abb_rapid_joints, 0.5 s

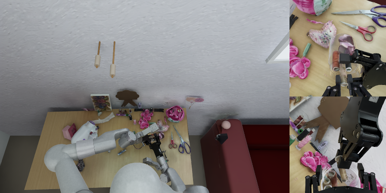R joints -28 11 -22 -96 -53 -14 -25, 379 -73 118, 94 33 8, 15 -61 78, 66. L joints -69 33 93 -109 -85 45 20, 374 -55 143, 27 -50 -82, -89 -45 -2, 13. Camera 43 -19 1314, 48 -1 -88, -5 -100 -1
T_ROB_R: MoveAbsJ [-27.5,11.4,-21.5,-96.0,-53.4,-13.8,-25.4], vmax, fine, tool0;
T_ROB_R: g_MoveTo 65.9;
T_ROB_L: MoveAbsJ [-69.3,32.8,92.9,-108.9,-84.6,45.4,20.3], vmax, fine, tool0;
T_ROB_L: g_MoveTo 13.3;

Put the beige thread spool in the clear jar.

T_ROB_R: g_MoveTo 44.5;
T_ROB_L: MoveAbsJ [-68.2,30.4,93.6,-106.2,-83.9,44.6,20.0], vmax, fine, tool0;
T_ROB_L: g_MoveTo 0.0;
